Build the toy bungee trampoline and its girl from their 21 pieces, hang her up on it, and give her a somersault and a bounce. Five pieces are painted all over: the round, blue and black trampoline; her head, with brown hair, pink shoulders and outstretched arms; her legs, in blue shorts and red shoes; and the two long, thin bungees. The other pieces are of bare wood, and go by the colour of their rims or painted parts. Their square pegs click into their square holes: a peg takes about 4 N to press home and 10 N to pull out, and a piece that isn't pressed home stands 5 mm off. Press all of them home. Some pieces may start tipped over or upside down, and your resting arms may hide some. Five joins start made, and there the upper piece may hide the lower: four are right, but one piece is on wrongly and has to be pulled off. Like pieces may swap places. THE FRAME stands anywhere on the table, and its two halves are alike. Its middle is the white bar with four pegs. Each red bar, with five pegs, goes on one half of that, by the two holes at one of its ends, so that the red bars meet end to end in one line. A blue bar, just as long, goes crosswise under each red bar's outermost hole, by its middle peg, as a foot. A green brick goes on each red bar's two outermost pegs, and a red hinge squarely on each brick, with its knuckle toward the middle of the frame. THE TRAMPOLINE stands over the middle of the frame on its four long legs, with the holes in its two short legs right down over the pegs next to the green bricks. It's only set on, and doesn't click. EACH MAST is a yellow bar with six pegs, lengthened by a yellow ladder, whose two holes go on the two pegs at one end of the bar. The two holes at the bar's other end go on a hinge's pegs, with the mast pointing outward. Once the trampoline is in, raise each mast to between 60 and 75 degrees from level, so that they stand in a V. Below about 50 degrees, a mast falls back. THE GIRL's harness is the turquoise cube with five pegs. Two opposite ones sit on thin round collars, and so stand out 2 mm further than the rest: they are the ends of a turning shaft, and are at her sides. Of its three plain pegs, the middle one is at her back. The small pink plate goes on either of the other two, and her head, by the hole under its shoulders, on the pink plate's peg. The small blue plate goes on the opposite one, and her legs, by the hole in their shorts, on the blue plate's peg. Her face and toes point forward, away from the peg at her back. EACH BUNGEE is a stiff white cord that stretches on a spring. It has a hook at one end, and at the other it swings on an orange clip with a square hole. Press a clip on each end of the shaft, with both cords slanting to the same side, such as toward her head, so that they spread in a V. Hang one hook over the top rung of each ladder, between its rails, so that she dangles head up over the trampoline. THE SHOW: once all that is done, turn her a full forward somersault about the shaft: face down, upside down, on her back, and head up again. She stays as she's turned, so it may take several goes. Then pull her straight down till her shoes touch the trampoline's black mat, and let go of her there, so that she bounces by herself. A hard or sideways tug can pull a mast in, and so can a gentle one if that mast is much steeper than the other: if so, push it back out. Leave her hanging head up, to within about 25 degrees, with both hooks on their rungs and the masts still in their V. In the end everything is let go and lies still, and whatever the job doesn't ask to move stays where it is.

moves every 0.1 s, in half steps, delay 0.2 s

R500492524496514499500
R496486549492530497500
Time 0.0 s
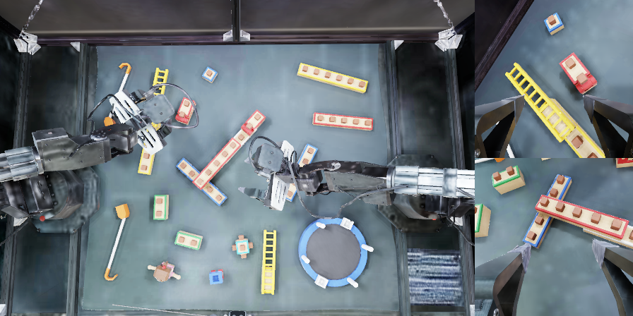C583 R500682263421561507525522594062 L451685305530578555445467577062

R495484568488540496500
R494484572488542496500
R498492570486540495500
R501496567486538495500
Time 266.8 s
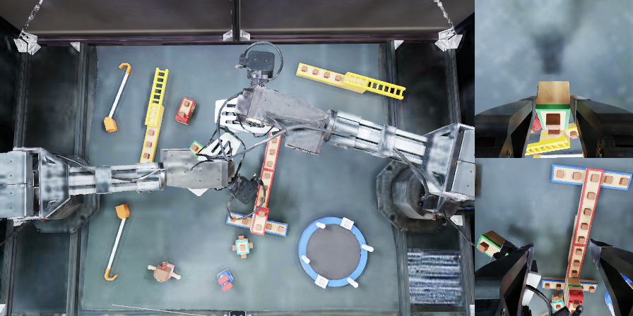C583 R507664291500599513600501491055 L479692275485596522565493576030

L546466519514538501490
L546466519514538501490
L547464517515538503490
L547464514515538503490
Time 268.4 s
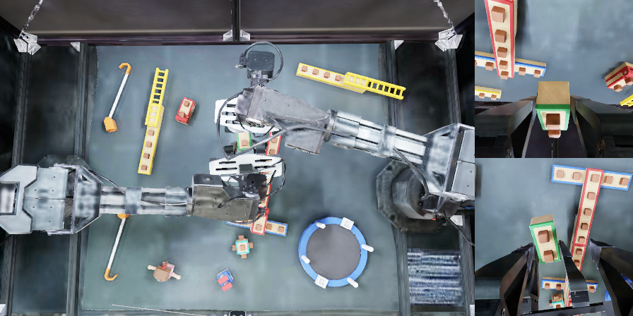C583 R507664291500599513600501491055 L501680282499583555600500503030

L524472508507514500490
L521474508507514500490
L516474505507510497490
L512476504504504495490
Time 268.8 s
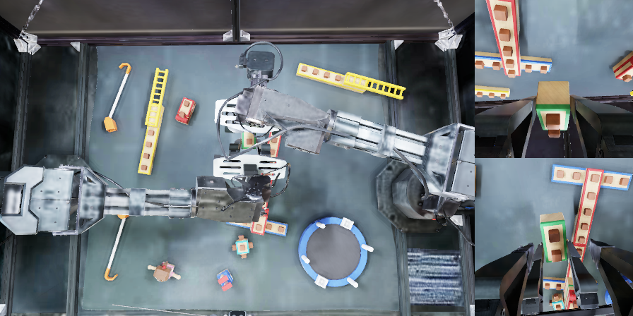C583 R507664291500599513600501491055 L504679283500581558600503496030

L510478503502502494490
L510480503502500494490
L508480503502500494490
L508480503502500494490
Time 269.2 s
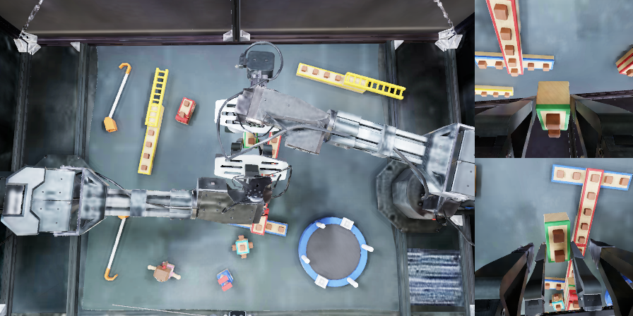C583 R507664291500599513600501491055 L505678283501580560600505492030

L509480501502500494490
L506480502502500494490
L508480503502500494490
L508480503502500494490
L508478503500500493490
L506480502500500493490
L506480502500500493490
L506480502
L505480504
L505480504
L505480504
L505480504
L505480504
L503480502
L503482502
L503484502
L503486502
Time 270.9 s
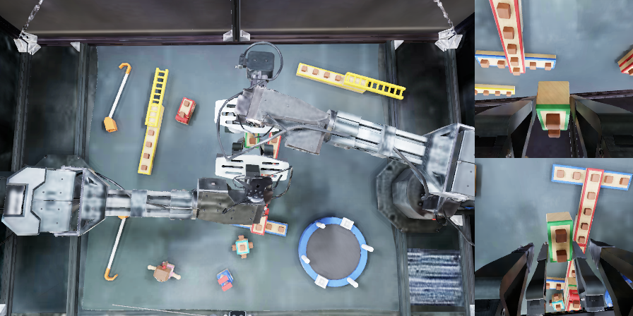C583 R507664290500599513600501491055 L505678283502580560600504491030

L503486502
L502488501
L500488503
L500488503
L500488503
L500488503
L500488503
L500490503
L500494500
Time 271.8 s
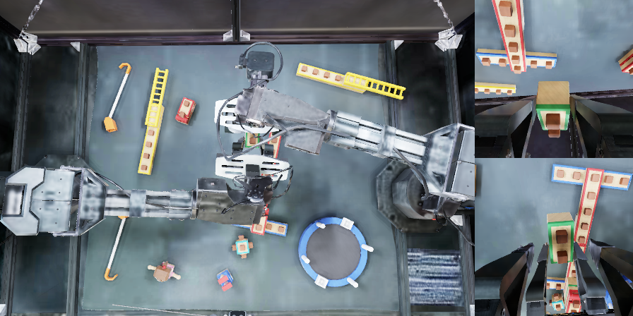C583 R506664290500599513600501491055 L505677283503580560600503491030

L500496500
hold
hold
hold
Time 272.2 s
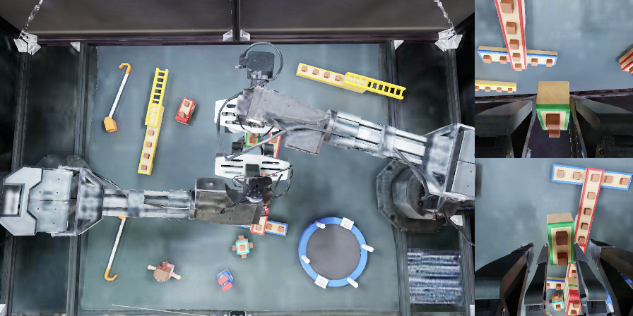C583 R506664290500599513600501491055 L505676283503580560600502491030

R501518498500498500500
R503534500500494503500
R506540499499494504500
R506522499
R504512501
R505510504
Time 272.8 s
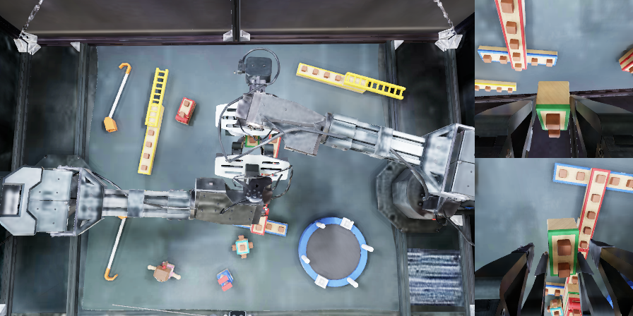C583 R506670290499599513600502494055 L505676283503580560600502492030

R505512504
R504510505
R505508504
R506512505
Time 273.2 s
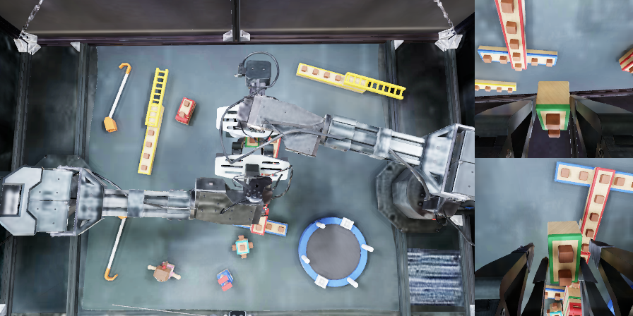C583 R506673290498599513600503495055 L505676283503580560600502492030

R506514505
R506508505
R505502506
R506500505
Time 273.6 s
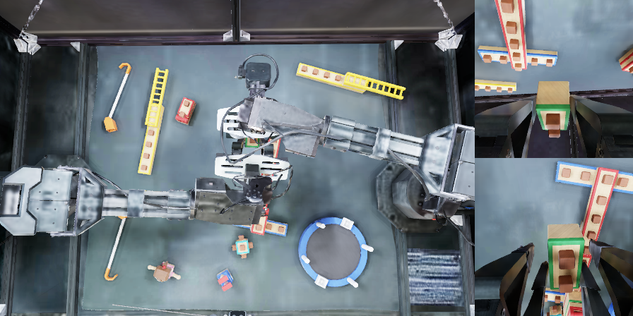C583 R506675290498599513600503495055 L505676283503580560600502492030

R506500505
R506500505
R506500505
R506500505
R505500506
R504498505
R502496504
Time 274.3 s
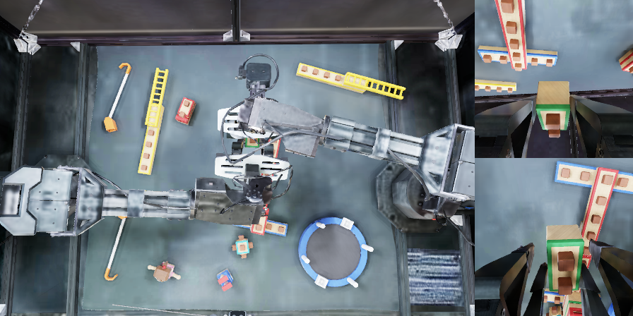C583 R506676290498599513600503495055 L505676283503580560600502492030

hold
hold
hold
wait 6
R500498500500498500460
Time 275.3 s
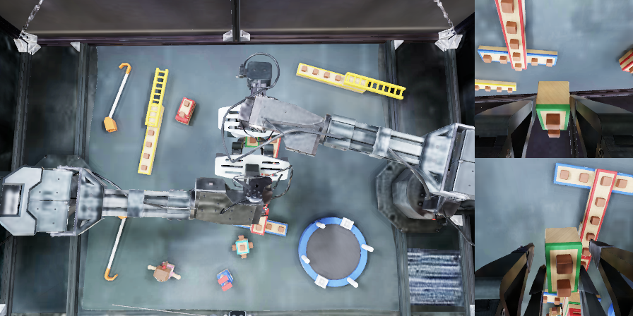C583 R507676291498599513600503494055 L505676283503580560600502492030

R500500500500498500460
R500502500500500500460
R500500500500500500470
R500500500500500500470
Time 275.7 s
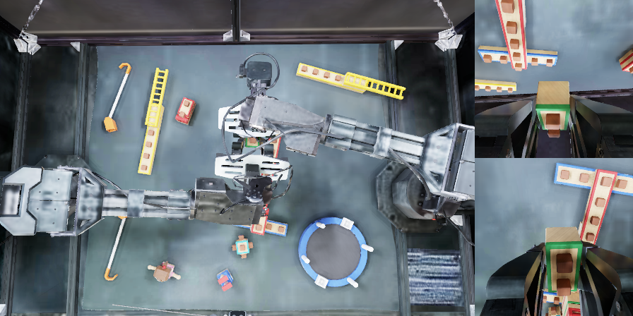C583 R507675291498599513600503495030 L506676283503580560600502492030

R500500500500500500470
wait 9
L500500500502500501520
L500500500500500500520
L502500501500500500516
hold
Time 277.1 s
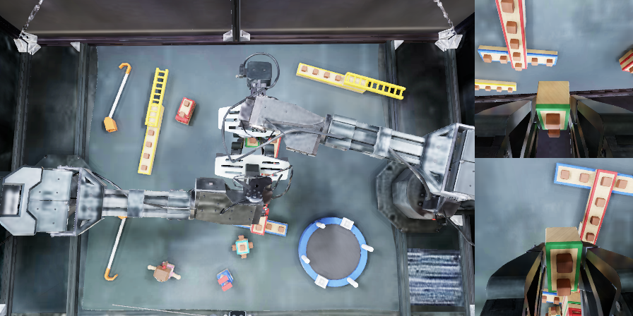C583 R507675291498599513600503495030 L506676283503580560600502492040

hold
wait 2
L499466474
L497430446
L498442452
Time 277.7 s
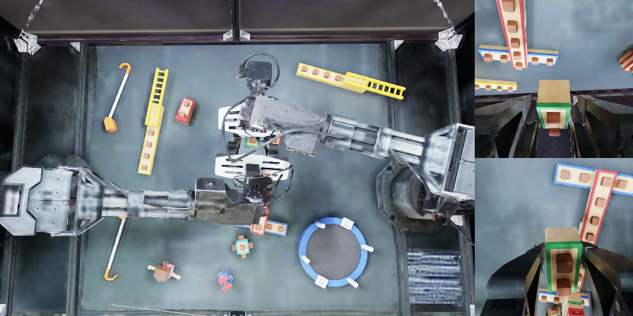C583 R507675291498599513600503495030 L506675283503580560600502492049

L499468467
L500492490
L499496502
hold
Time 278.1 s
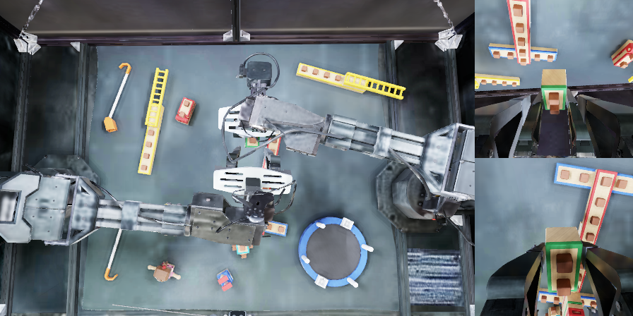C583 R507675291498599513600503495030 L505668276503580561600502492049

hold
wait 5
R504500501496512502490
R509500501492522504490
R510510510487534508490
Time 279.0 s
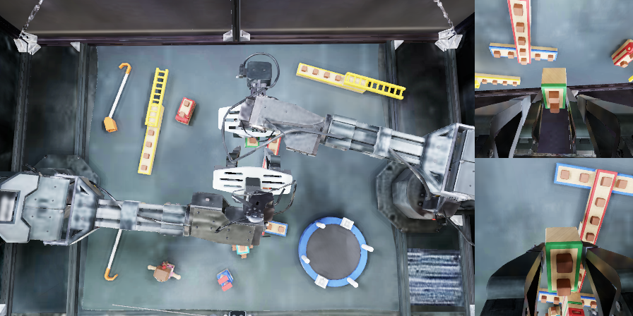C583 R507676291498599513600503495030 L505667276504580560600502492049

R509522514486540509490
R510530520486542509490
R509530521486542509490
R508530526486542509490
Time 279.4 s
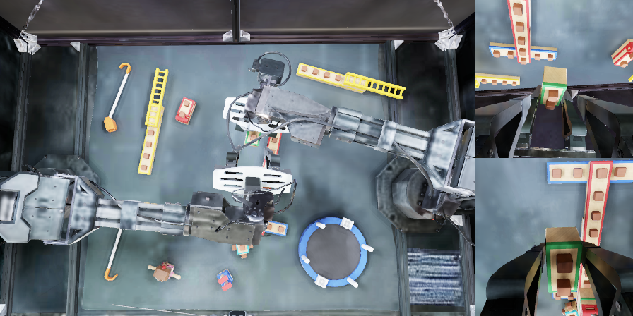C583 R508678292495600506597506475030 L505667276503580560600502492049

R509528529486542509490
R511528533486542509490
R513530534487542508490
R513530537487542508490
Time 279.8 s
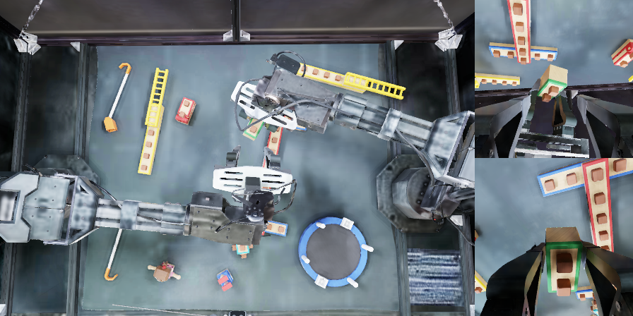C583 R510683297490600500587509451030 L505667276503580560600502492049

R512530538485542507490
R514530542485542507490
R517534545485544507490
R520540547484544505490
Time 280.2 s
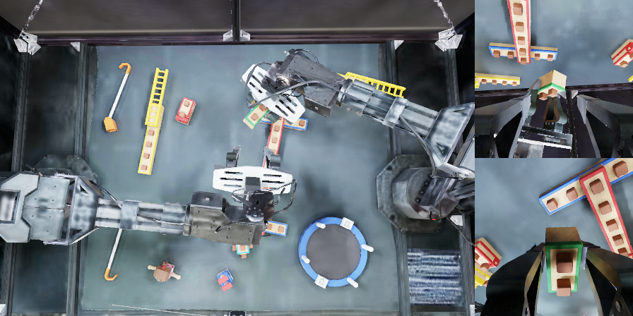C583 R513686304483599496571509430030 L505667276503580560600502492049

R524542549484544505490
R532542558485540504490
R537542564486538505490
R529536548489528502490
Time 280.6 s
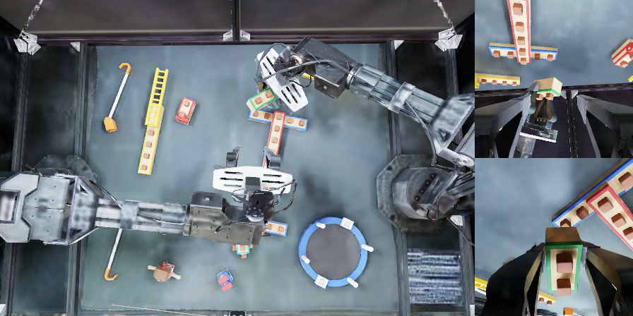C583 R516689311478597494553507416030 L505667276503580560600502492049

R532532538494508498490
R538530533499490494490
R529524514503474492490
R523516499505468489490
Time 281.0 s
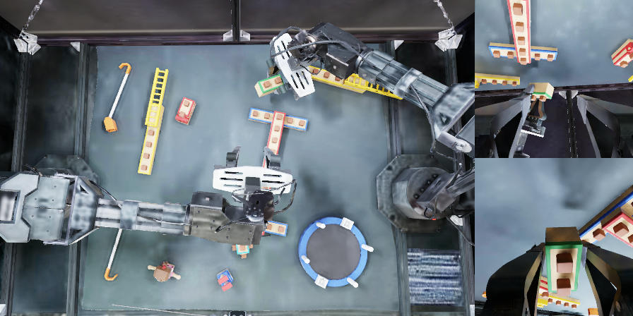C583 R522693322474596494541505409030 L505667276503580560600502492049

R511512481507462487490
R503508472507460487490
R496502465505456489490
R493498463505456489490
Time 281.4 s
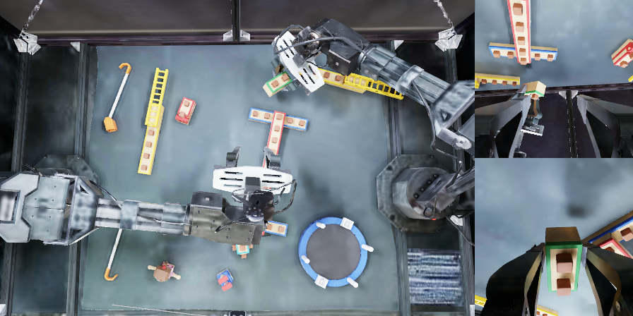C583 R527694323480598494558507419030 L505667276503580560600502492049

R493492465507458490490
R490488466509458491490
R490486463509458491490
R491486459509458491490
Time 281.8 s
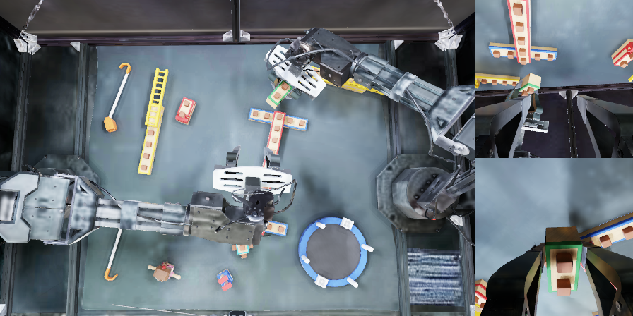C583 R527695317489599493578504437030 L505667276503580560600502492049

R492488457509460491490
R495492456507464490490
R498498462504472491490
R500504470503478492490
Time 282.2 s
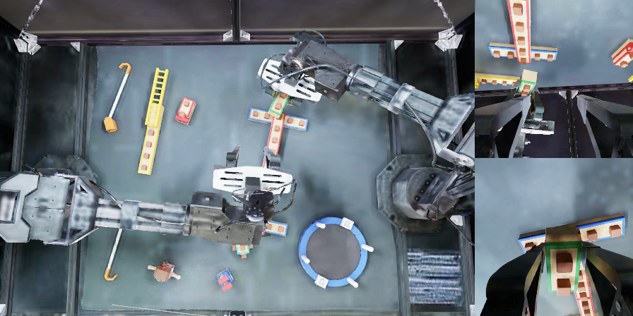C583 R526692311495600497591503459030 L505667276503580560600502492049

R500508476504484495490
R499512477502488497490
R498512479502488497490
R498512479502488497490
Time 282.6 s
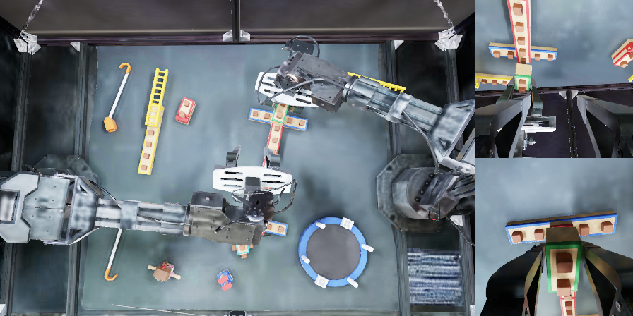C583 R526692307499600499595500469030 L505667276503580560600502492049

R498510479501488498490
R497508483501492498490
R497506488
R497504490
